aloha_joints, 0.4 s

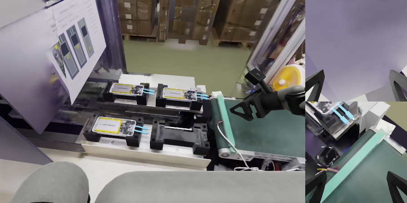R joints -84 78 -105 -107 71 9 -11, 432 -267 269, 53 36 -76, 58 -82 2, 85. L joints 44 17 125 -132 27 -37 -84, 162 463 503, 91 25 -32, -34 3 -94, 89. Torso joints 668. Base. Camera 62 59 676, 69 -1 -72, 0 -100 1
[0.772, 0.293, 2.180, -2.297, 0.478, -0.648, -1.462, 0.99, -1.472, 1.364, -1.829, -1.868, 1.238, 0.153, -0.192, 0.95, 0.668, 0.000, 0.000, 0.000]

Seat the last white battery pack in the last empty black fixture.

[0.772, 0.293, 2.180, -2.297, 0.478, -0.648, -1.462, 0.99, -1.473, 1.536, -1.865, -1.786, 1.237, 0.096, -0.265, 0.94, 0.668, 0.000, 0.000, -0.001]
